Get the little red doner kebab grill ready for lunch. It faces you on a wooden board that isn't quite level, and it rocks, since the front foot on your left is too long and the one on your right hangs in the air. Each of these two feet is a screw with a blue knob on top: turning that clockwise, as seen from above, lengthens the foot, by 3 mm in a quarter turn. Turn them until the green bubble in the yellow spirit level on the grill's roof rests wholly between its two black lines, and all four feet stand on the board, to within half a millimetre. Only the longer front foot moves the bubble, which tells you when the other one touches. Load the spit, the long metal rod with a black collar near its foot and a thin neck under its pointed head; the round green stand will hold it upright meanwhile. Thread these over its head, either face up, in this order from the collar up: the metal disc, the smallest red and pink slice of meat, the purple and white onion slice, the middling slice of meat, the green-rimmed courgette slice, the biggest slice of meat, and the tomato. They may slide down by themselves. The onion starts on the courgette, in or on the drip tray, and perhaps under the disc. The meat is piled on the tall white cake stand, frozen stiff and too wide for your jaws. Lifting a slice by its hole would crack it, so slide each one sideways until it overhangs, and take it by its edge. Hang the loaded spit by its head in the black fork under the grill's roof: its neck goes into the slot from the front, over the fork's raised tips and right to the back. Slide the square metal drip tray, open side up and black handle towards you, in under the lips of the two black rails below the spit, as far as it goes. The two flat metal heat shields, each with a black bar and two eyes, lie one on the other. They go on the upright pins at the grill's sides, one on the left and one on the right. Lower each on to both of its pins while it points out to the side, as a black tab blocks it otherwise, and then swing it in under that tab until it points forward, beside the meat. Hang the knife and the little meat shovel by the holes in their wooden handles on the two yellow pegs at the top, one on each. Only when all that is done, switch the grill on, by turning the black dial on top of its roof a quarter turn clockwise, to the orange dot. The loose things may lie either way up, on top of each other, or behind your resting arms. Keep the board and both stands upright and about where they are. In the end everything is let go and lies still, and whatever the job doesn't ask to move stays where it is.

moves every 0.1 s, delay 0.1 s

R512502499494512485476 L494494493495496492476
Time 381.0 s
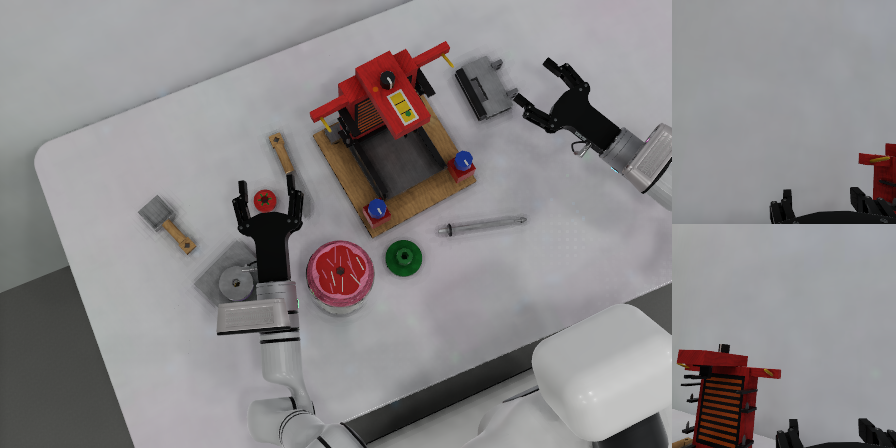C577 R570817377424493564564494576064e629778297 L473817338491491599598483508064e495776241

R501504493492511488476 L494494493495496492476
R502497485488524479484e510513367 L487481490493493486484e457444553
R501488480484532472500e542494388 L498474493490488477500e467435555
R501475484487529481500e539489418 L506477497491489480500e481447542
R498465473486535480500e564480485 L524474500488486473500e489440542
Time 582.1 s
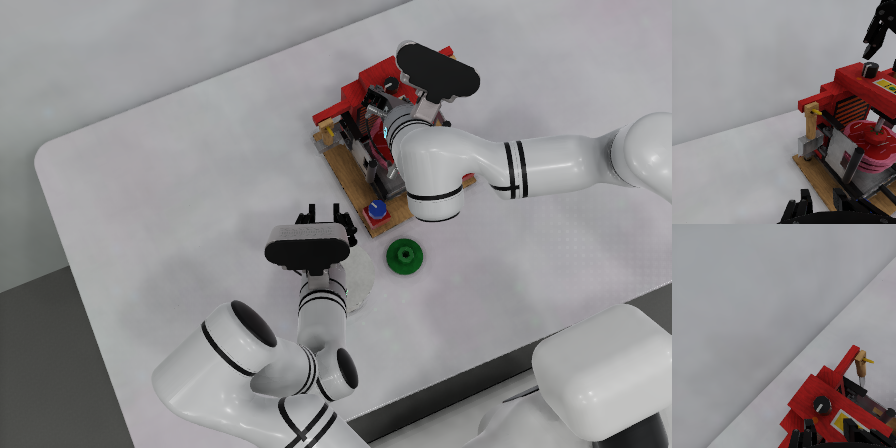C577 R516790359493582557590529469033e574715315 L493814326500567575600498502027e472709265

hold
hold
hold
hold
hold
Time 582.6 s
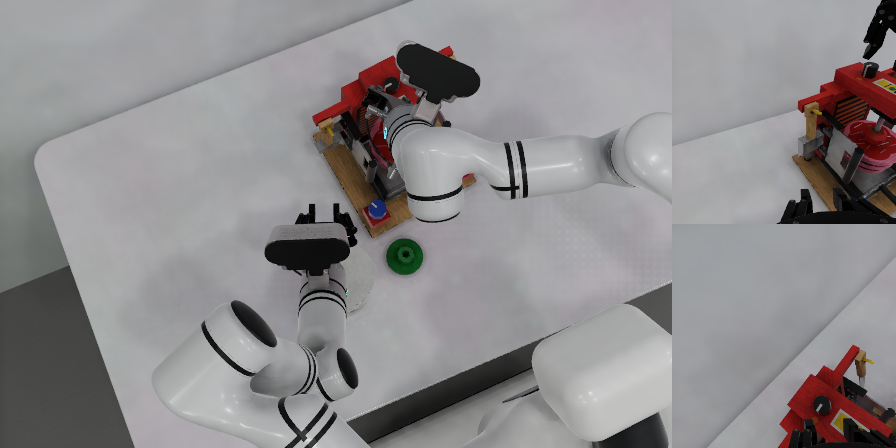C577 R516790359493582557590529469033e574715315 L493814326500567575600498502027e472709265

hold
hold
hold
hold
hold
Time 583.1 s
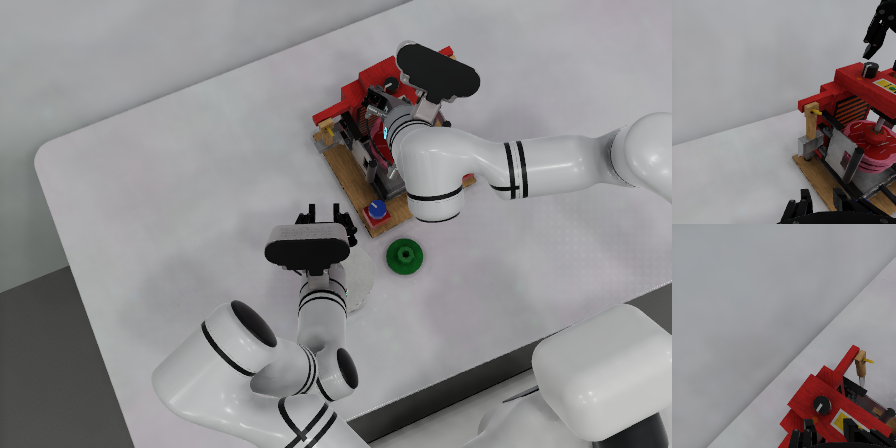C577 R516790359493582557590529469033e574715315 L493814326500567575600498502027e472709265

done
